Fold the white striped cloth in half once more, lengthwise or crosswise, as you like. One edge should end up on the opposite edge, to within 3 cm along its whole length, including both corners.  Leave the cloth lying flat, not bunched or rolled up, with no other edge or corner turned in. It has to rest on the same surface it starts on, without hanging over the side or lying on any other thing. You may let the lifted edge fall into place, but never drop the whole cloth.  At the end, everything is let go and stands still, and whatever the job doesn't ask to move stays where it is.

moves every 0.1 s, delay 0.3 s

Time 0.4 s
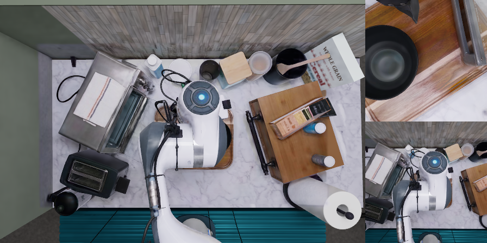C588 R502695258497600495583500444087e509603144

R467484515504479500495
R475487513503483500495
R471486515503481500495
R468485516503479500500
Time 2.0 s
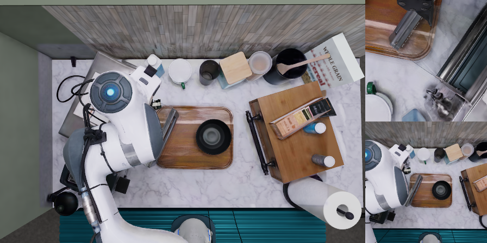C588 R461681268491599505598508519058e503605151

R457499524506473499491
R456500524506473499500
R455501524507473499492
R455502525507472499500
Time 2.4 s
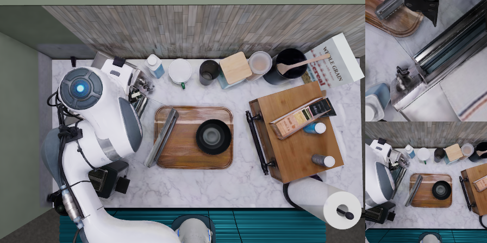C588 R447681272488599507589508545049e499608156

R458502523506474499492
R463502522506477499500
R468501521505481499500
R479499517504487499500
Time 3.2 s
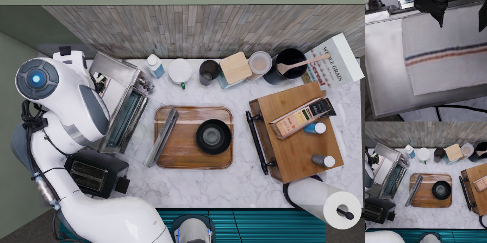C588 R424683279483598508561504579036e492616168

R489498510503492499500
R490499510503492498500
R490499509503493498500
R489498509503493498500
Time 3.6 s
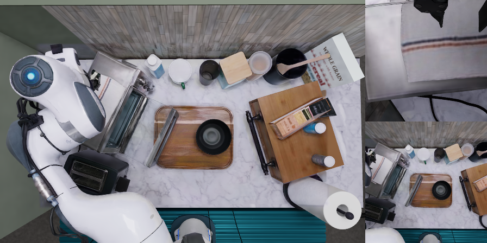C588 R420683281481598508554503584036e491618170

R492498508502494499500
R496498507502496499500
R499498506501497498500
R500498505501498498500
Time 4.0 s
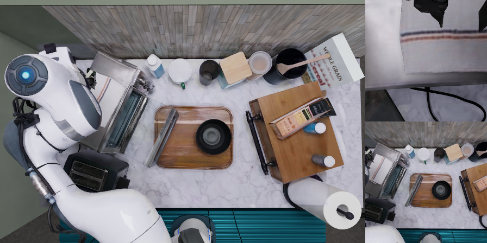C588 R417684282481598509549502587036e490620171

R500497504501498498500
R501497503501498498500
R501497503501498498500
R501498503501498498500
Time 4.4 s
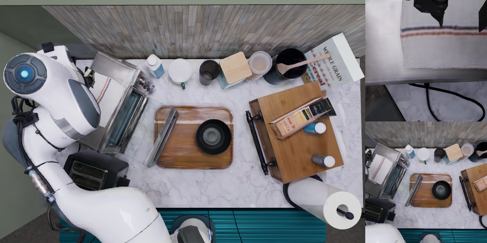C588 R416684283480598509548502588036e489621172

R501498503501498498500
R501498503501498498500
R501498503501498498500
R501498503501498498500
R501498502
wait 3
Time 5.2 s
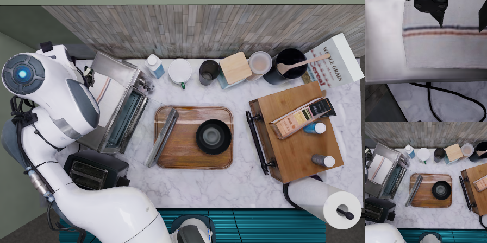C588 R416683283481598510547500588036e489621173

hold
hold
hold
R503510510
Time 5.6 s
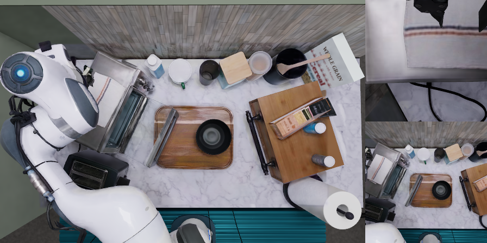C588 R416683283482598510547500588036e489621173

R507521520
R509529528
R511534535
R510535540
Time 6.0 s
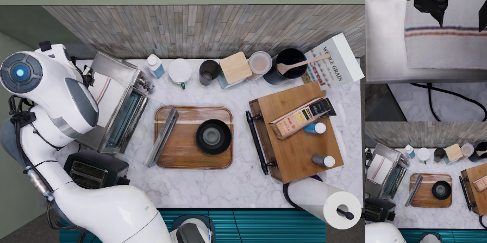C588 R417684284482598510547500589036e489622174

R509533540
R507534538502501501500
R505532534502501501500
R503528528502501501500
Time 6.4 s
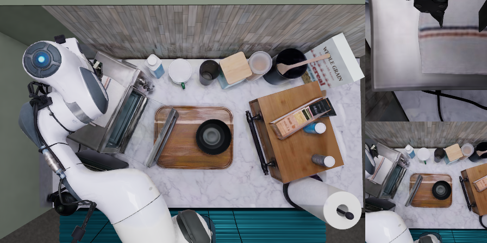C588 R420694292483598508546501589036e488629180

R501525521503501502500
R499521515503501501500
R500517509
R500514505
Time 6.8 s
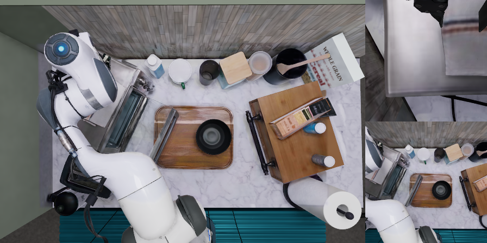C588 R422706300483598507547502588036e487637186

R501510503
R501509502
R502510501
R502511501
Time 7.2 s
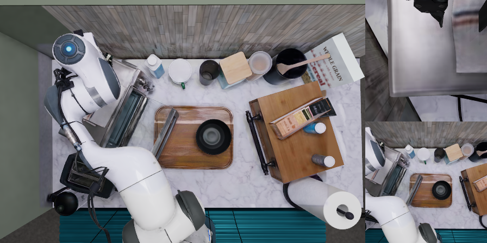C588 R422710302482598508547501588036e486640188

R503512500
R503512501
R503509501
R504506501
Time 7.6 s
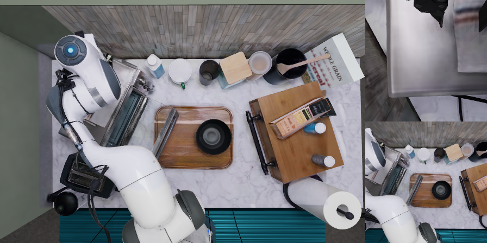C588 R421713302482598508547501588036e486640188

R504504501
R504504501
R504504501
R504504501
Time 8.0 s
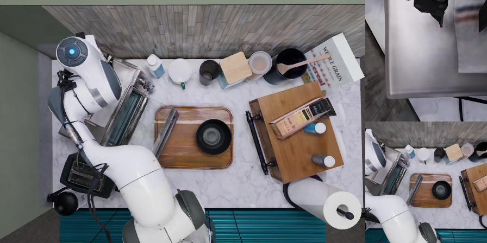C588 R421714302482598508547501588036e486640188

R504504500
R504505499
R504505496
R504505495
R504505495
R504505495
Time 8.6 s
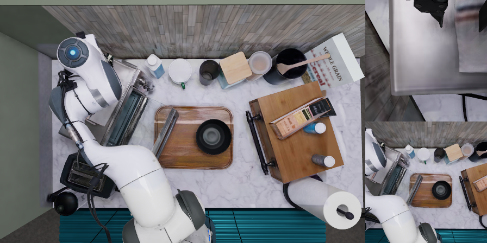C588 R421714304482598510547500588036e487640188

R504505495
R504504495
R504504495
R503504495
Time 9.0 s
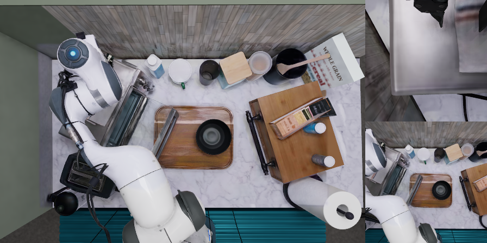C588 R421714304482598511547499588036e487639188

R502504496
R501504496
R501503497
R501503497
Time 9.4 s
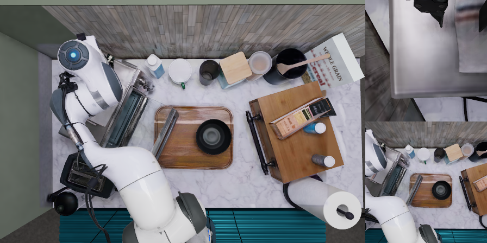C588 R422714303482598511547499588036e487638187

R501503497
R501503497498500500464
R501503497498500500464
R501503497498500500464
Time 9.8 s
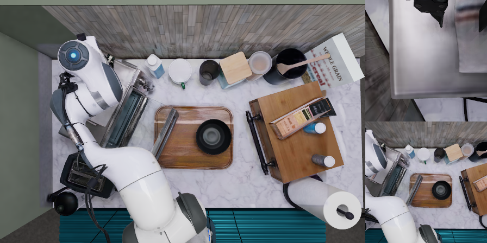C588 R422714303482598511547498588036e487638187

R501505496498500500480
R498506495498500501491
R498505496498500501491
R498504496498500501491
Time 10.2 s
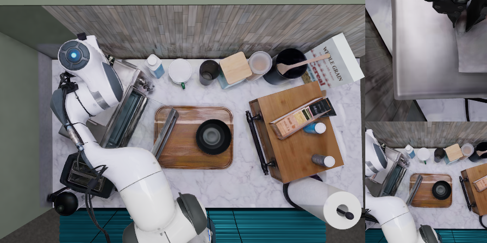C588 R423714303483598512548498588010e487637187

R497504496
R497504496
R497504496
R497504496
R495483492
R493461488
R493462488
R492464493
R491473498
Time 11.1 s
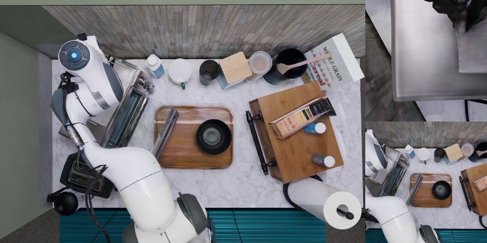C588 R423714303483598511548499588010e487637186

R491481501
R491486502
R491486502
R491486503
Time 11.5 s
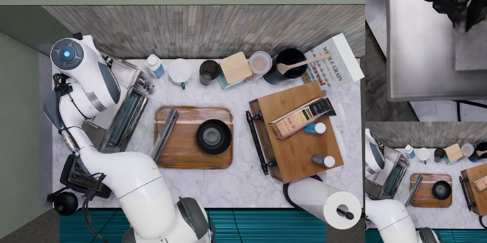C588 R424708300484598509547499588010e488635185

R491487503
R491487503
R491487503
R491488503
R491488503
R492489503
R493491503
